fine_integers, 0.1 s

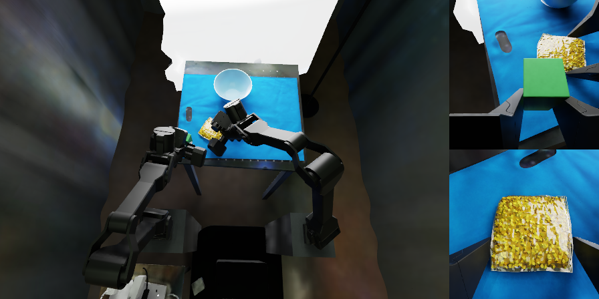R 360 83 17, 31 55 -77, 87 -50 -1, 86. L 291 191 70, 68 -22 -70, -30 -95 1, 24. Camera -47 57 878, 37 0 -93, 3 -100 1
35994,8306,1676,-23138,-13324,-8267,8600,29087,19096,7012,27497,-4252,11623,2367

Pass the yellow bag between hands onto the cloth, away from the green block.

35980,8372,1781,-23101,-13349,-8390,4636,29087,19096,7011,27505,-4252,11605,0
